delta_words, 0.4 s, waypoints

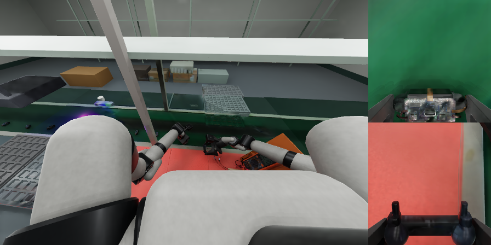R 141 612 344, -72 69 0, 0 -1 100, 64. L -2 686 468, 25 94 24, 69 0 -72, 55. Base. Camera 694, 0 72 69, 100 0 0

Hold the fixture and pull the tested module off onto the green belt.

R right 0 tipaway 0 close 41 L right 1 up 1 away 1 tipaway 0 close 41 B500500500
